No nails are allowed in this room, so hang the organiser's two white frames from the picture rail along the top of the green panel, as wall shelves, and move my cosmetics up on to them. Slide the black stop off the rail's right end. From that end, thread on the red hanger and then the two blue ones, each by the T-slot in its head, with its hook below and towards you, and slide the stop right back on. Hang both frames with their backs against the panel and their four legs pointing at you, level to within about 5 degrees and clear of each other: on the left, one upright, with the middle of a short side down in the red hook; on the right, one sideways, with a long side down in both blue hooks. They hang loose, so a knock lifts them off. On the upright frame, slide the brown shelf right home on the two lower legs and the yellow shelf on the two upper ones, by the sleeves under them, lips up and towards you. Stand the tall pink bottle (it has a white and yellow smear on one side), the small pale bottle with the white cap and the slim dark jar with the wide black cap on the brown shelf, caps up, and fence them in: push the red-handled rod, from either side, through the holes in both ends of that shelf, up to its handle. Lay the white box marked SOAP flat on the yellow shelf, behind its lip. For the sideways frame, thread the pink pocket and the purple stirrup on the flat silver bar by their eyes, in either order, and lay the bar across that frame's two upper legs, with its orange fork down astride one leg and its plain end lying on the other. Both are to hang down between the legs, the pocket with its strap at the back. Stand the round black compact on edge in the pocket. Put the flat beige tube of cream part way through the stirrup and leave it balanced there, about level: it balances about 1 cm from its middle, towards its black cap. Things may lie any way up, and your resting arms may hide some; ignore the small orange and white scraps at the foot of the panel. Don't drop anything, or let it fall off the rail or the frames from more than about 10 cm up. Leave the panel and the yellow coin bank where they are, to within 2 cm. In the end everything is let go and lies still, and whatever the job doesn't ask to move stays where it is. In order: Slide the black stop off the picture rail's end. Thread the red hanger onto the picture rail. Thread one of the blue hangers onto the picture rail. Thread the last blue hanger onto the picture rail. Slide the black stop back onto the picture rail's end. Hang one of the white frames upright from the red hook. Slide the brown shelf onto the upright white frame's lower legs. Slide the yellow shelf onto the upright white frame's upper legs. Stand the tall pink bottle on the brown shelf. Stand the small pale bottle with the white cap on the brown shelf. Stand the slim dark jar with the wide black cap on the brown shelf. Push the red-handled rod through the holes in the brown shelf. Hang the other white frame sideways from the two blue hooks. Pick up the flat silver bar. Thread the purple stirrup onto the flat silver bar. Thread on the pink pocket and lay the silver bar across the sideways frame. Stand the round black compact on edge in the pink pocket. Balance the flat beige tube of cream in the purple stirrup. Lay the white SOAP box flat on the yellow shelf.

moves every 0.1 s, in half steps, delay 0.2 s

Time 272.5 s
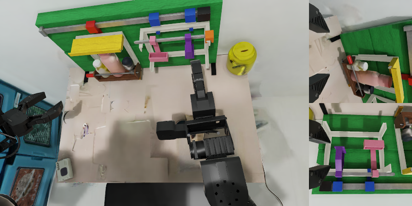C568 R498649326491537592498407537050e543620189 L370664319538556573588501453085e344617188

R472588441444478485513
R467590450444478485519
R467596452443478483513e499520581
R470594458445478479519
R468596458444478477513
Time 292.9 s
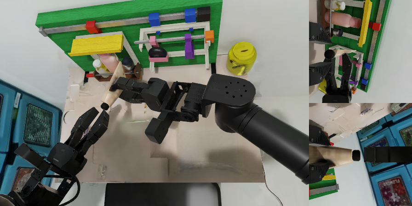C568 R437644314410529532483408535033e557607239 L431639296540526588590471467039e363612165

L520512546e495546555
L519510540
L516508532
L511506519
L505504509e487508520
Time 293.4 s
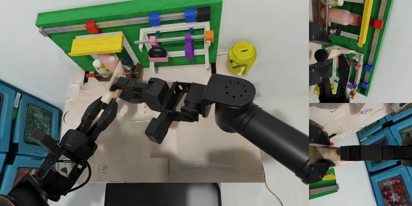C568 R437644314410529532483408535033e557607239 L435642305540526588590471467039e364620173

L503504506500498500495e480504519
L503500504500500500495
L504500501500502500462
L500500502500500500464
L500500500500500500475
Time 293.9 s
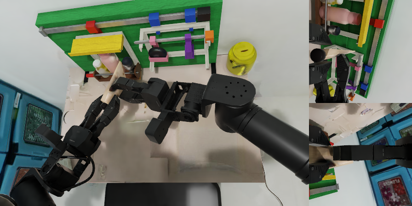C568 R437644314410529532483408535033e557607239 L436643307540526588590471468030e363622177

L502500500500500500487
L502500500500500500487
L502500500500500500487
R500502500500500500525 L500500500
R500502500500500500525
R508500497500500500522
R513498494500500500509
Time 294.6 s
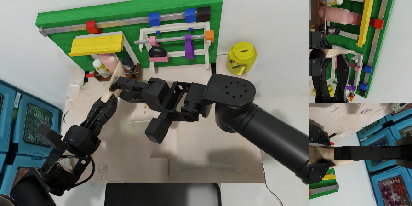C568 R437644314410529533483408535041e557606239 L436643307539526588590471468014e363623177

R525486491498500498500
R533472490 Le487500508
R537450491492502497500 Le485500508
R537434487485502494500
R552426483479502493500 L507502495497508492490
